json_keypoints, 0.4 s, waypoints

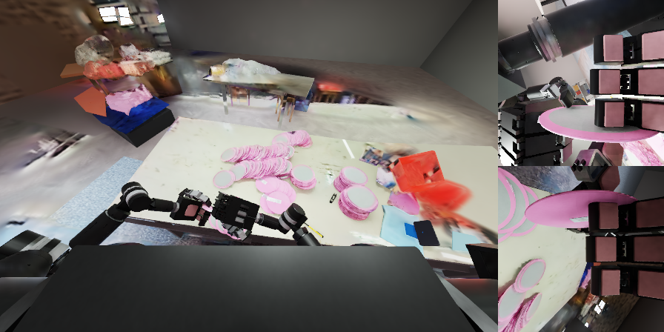R 360 138 300, -38 87 -30, 78 48 41, 3, tips -19 94 159, -32 92 123, -38 112 101, -34 133 78. L 401 183 242, 59 -81 1, 48 36 80, 3, tips -17 -100 155, -31 -101 123, -40 -119 99, -37 -135 73. Base. Camera 108 -2 932, 65 0 -76, 0 -100 0
{"right": {"points": [406.1, 33.3, 336.5, 351.6, 132.8, 295.8, 369.2, 143.6, 305.0], "thumb": [-18.6, 93.8, 159.2], "index": [-32.0, 91.9, 123.1], "middle": [-37.6, 112.5, 100.9], "ring": [-34.2, 133.2, 78.1]}, "left": {"points": [330.1, 279.8, 240.6, 406.3, 187.0, 251.0, 395.5, 178.9, 233.0], "thumb": [-16.9, -100.4, 155.2], "index": [-30.8, -100.7, 123.2], "middle": [-39.5, -118.7, 99.3], "ring": [-37.1, -135.5, 73.1]}, "base": [0.0, 0.0, 0.000]}

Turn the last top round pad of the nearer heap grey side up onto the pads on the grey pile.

{"right": {"points": [394.8, 30.0, 357.7, 308.5, 109.1, 299.0, 389.4, 159.9, 341.9], "thumb": [-27.5, 89.9, 163.1], "index": [-5.6, 171.9, 195.6], "middle": [-10.2, 196.9, 172.2], "ring": [-8.3, 216.9, 144.0]}, "left": {"points": [329.3, 279.2, 240.2, 405.9, 186.8, 250.8, 395.6, 178.8, 233.4], "thumb": [-17.2, -100.4, 155.1], "index": [-30.9, -101.1, 123.5], "middle": [-39.5, -118.4, 99.1]}}
